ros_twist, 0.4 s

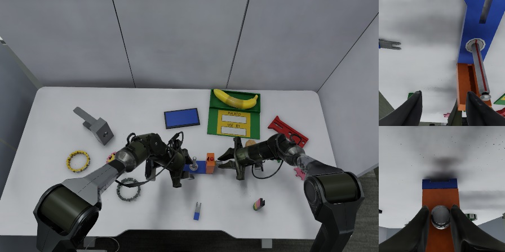R 340 -92 57, -2 71 -71, -100 -2 0, 20. L 293 20 118, -1 -53 -85, 100 4 -3, 43. Camera 17 27 952, 46 0 -89, 3 -100 2

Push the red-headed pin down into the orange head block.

right_twist: {linear: {x: 0.000, y: 0.000, z: 0.000}, angular: {x: 0.00, y: 0.00, z: 0.00}}
right_gripper: {position: 0.000}
left_twist: {linear: {x: 0.065, y: -0.071, z: 0.017}, angular: {x: -0.07, y: -0.05, z: 0.01}}
left_gripper: {position: 0.037}
